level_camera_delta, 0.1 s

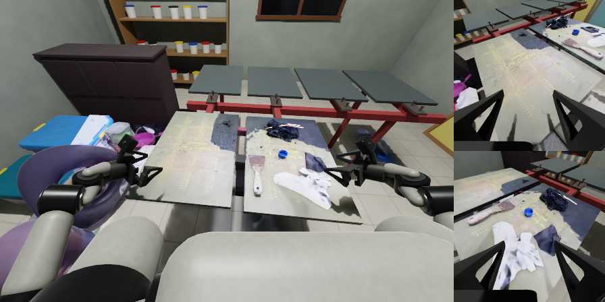R 381 437 363, -55 50 67, 76 -4 65, 89. L -263 434 364, 55 50 67, 76 5 -65, 89. Base. Camera 552, 0 72 70, 100 0 0

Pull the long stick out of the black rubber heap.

R500500500 B510499503
